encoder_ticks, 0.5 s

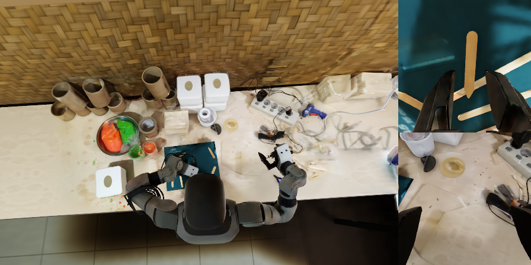R joints -9 -46 -48 -39 7 81 76, 241 -275 200, 74 33 -59, 38 -92 -4, 82. L joints -50 59 -61 -34 15 49 -73, 189 103 26, -7 -16 -98, -93 38 0, 29. Camera 45 23 1089, 30 0 -95, -3 -100 -1
1942,1523,1500,1606,2132,2969,2918,82,1482,2715,1350,1667,2224,2603,1216,29

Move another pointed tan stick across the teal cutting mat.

1942,1523,1500,1606,2132,2969,2918,82,1501,2697,1333,1708,2233,2571,1249,29
